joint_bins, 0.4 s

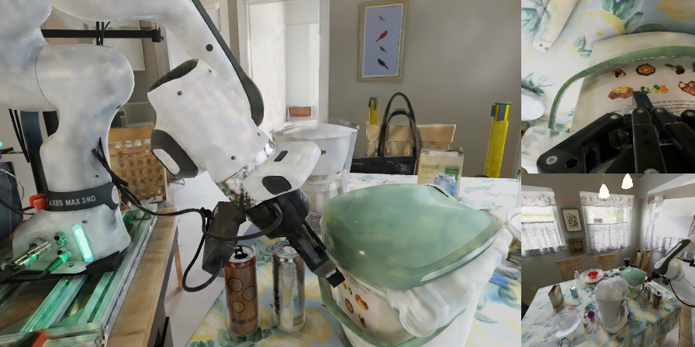R joints 78 -34 -120 -159 9 202 -60, 413 -255 155, 56 -4 -82, 3 100 -2, 0. Camera 260 -623 423, 14 95 -27, 99 -16 -4

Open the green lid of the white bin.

97 135 156 120 125 121 132 0
